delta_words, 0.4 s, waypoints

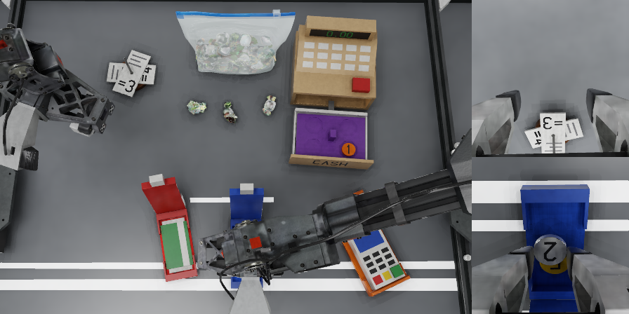R 15 786 56, 1 100 0, -100 1 0, 26. L -258 690 263, 0 100 0, -94 0 35, 54. Camera 826, -1 96 28, 100 1 0

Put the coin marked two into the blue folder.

R left 8 down 5 near 5 tipleft 1 close 26 L left 1 down 5 near 2 tipleft 1 open 1
